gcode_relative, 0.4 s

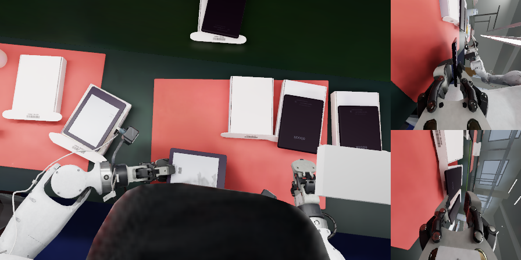R 290 -261 96, 93 15 -35, 35 -2 94, 34. L 238 72 100, 25 -93 -27, 0 -28 96, 9. Camera 184 0 1004, 18 2 -98, 12 -99 0

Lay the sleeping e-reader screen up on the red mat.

T1 G91 G1 X-0.3 Y-4.9 Z-8.9 A-0.4 B1.1 C-0.2 S34.3
T2 G91 G1 X-1.0 Y-0.9 Z-4.2 A0.4 B0.1 C0.0 S0.0
